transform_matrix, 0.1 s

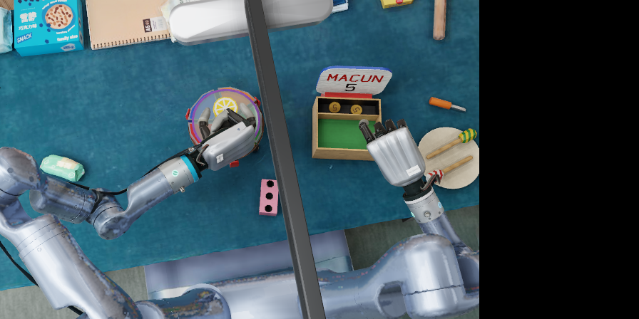R 316 -273 211, 72 21 -66, 49 51 70, 31, tips -10 101 120, -23 124 146, -29 85 92, -45 83 82, -60 78 70. L 381 14 261, 86 -2 -51, -2 -100 1, 58, tips -1 85 126, 15 133 146, 19 66 66, 34 65 59, 50 71 53. Camera -5 43 1221, 28 -4 -96, -15 -99 0
right matrix: -0.483 0.494 0.723 0.316 0.835 0.509 0.210 -0.273 -0.265 0.705 -0.658 0.211; gripper: 0.031; thumb: -0.010 0.101 0.120; index: -0.023 0.124 0.146; middle: -0.029 0.085 0.092; ring: -0.045 0.083 0.082; little: -0.060 0.078 0.070
left matrix: 0.506 -0.017 0.862 0.381 0.000 -1.000 -0.019 0.014 0.863 0.010 -0.506 0.261; gripper: 0.058; thumb: -0.001 0.085 0.126; index: 0.015 0.133 0.146; middle: 0.019 0.066 0.066; ring: 0.034 0.065 0.059; little: 0.050 0.071 0.053

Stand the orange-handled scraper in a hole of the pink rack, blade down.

right matrix: -0.421 0.662 0.620 0.334 0.897 0.407 0.174 -0.315 -0.137 0.629 -0.765 0.198; gripper: 0.030
left matrix: 0.507 -0.011 0.862 0.379 0.000 -1.000 -0.013 0.011 0.862 0.006 -0.507 0.274; gripper: 0.065; thumb: -0.001 0.086 0.126; index: 0.015 0.132 0.146
